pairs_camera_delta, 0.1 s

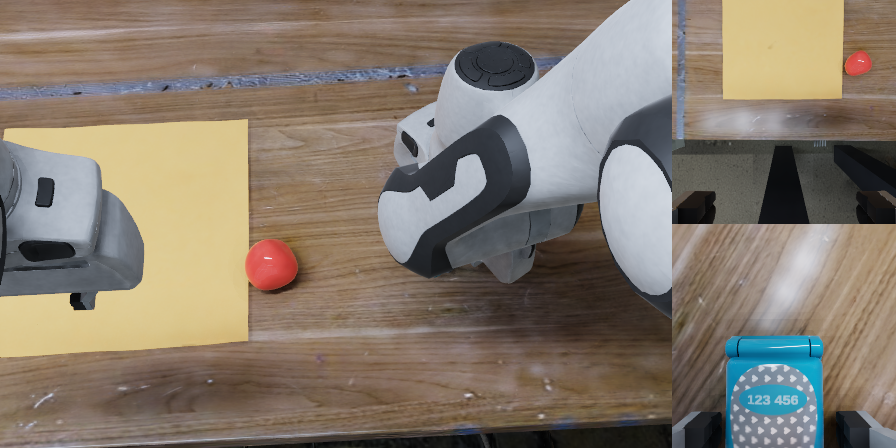R 136 8 1011, -1 52 86, -56 -71 43, 63. L -236 56 665, 0 51 86, 100 -5 3, 78. Camera 906, 0 -50 -87

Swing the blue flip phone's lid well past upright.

R: position x=+0 y=+0 z=-2 grip=-5
